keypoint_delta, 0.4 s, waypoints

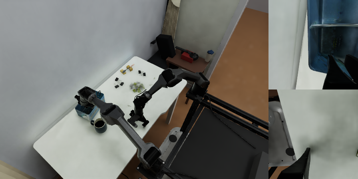R 37 1105 607, 3 100 -3, -72 5 69, 98. L -349 1004 686, -23 95 22, 86 30 -40, 25. Camera 1120, 0 77 64, 100 0 0

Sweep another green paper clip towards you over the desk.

R514489493503501496497501503 L540488505536503468527517477
